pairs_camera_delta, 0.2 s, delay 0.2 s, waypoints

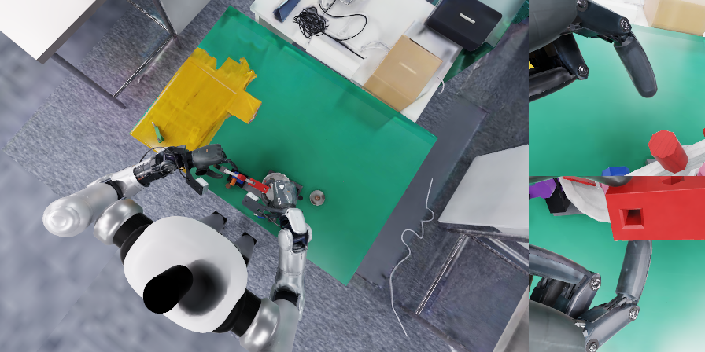R 5 50 920, -43 -8 90, 28 -96 5, 26, tips 74 130 60, 55 129 143, 33 96 74, 11 104 76, -12 113 68. L -138 -15 910, 63 48 61, -77 35 53, 68, tips 57 -115 107, 1 -156 154, -10 -96 73, -31 -98 75, -50 -97 68. Camera 1117, 1 -13 -99

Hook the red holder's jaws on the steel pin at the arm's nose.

R: position x=-1 y=+0 z=+3 rotation rx=+0.1 ry=-0.1 rz=+0.3 grip=-9 thumb thumb_x=+0 thumb_y=+0 thumb_z=+0 index index_x=+0 index_y=+0 index_z=+0 | L: position x=+0 y=+0 z=+0 rotation rx=+0.0 ry=+0.0 rz=+0.0 grip=+5 thumb thumb_x=-1 thumb_y=-1 thumb_z=-1 index index_x=+0 index_y=+1 index_z=+0 middle middle_x=+0 middle_y=+0 middle_z=+0
